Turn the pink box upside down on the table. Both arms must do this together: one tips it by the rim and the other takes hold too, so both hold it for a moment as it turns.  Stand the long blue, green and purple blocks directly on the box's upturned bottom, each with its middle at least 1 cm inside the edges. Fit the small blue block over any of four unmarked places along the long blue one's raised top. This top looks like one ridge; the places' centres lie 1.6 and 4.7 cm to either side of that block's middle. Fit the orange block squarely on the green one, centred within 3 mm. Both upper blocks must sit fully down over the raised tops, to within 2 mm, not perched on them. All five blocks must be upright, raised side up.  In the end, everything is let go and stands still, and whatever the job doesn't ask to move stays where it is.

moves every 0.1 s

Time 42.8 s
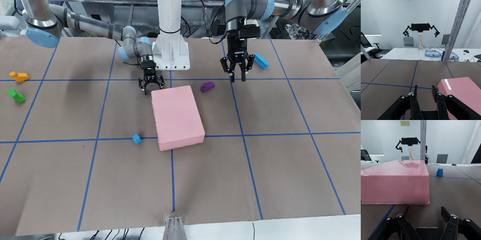C565 R466695379517548414402499480087 L564625351513558420401503486043

R497485518511500502500
R497482515514500502500
R498480513515500503500
R498479510516500503500
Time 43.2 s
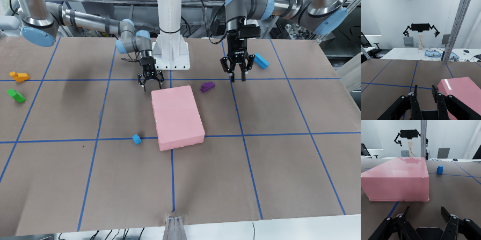C565 R466691383517558420402500479087 L564625351513558420401503486043

R498477507517500503500
R498476505518500504500
R498476504518500504500
R498476504518500504500
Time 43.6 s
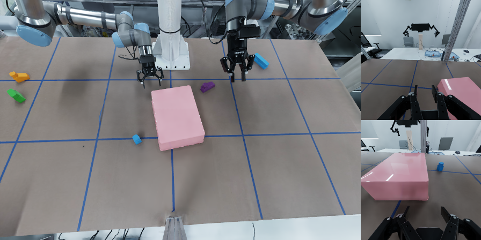C565 R465686384515570430402500479087 L564625351513558420401503486043

R499475503518500504500
R499475503517500503500
R500475502514500502500
R500476501510500502500
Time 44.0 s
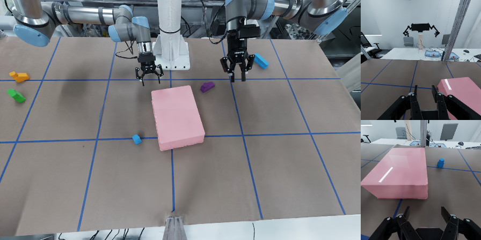C565 R465681385512579440402500479087 L564625351513558420401503486043

R500477500506500501500
R501480500504500501500
R501481500
R501483500
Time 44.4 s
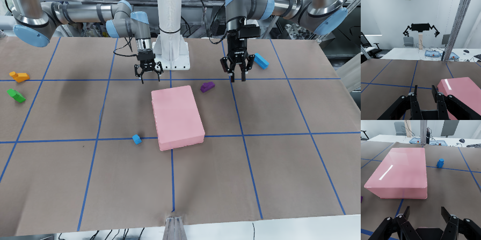C565 R465676385511582444402500480087 L564625351513558420401503486043

R501484499
R501485499
R501486499
R501487499
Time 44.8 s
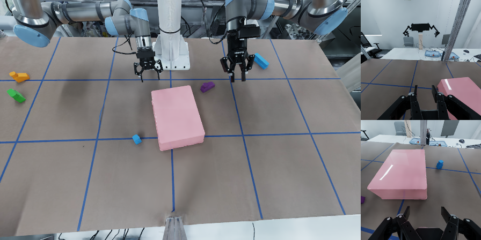C565 R465673385511582444402499480087 L564625351513558420401503486043

R501489499
R501490499
R501491500
R501492500
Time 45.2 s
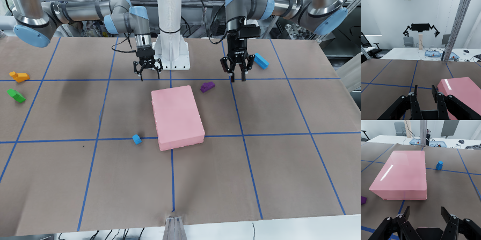C565 R465671385511582444402499480087 L564625351513558420401503486043

R501492500
R501493500
R501493500
R501493499
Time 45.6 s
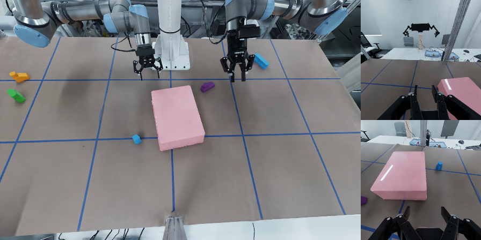C565 R465670385511582444402499480087 L564625351513558420401503486043

R501493499
R501494499
R501494499
R501494500
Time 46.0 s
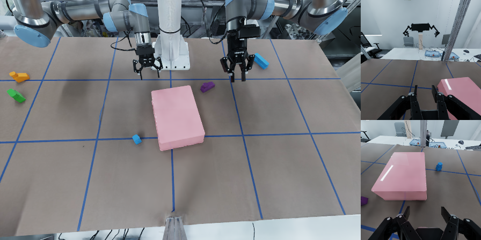C565 R465669385511582444402499480087 L564625351513558420401503486043

R501494500
R501494500
R501494500
R501494500
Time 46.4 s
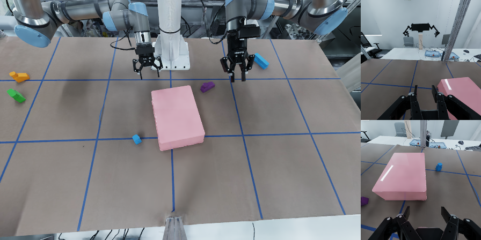C565 R465668385511582444402499480087 L564625351513558420401503486043

R501494500
R501495499
R501496499
R501497499
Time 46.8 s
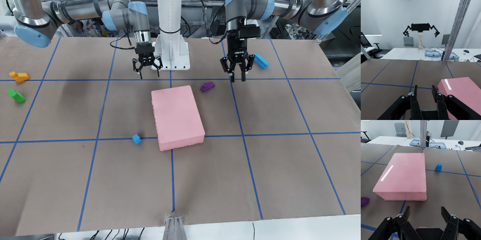C565 R465667385511582444402499480087 L564625351513558420401503486043

R501498499
R501498500
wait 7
R498501499
R491503496503501501500
R481505491507501503500
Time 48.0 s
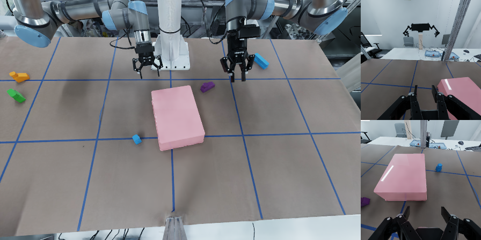C565 R465667385511582445402500480087 L564625351513558420401503486043

R469507484511503505500
R456507480516504507500
R446505478519505508500
R438502479523506508500
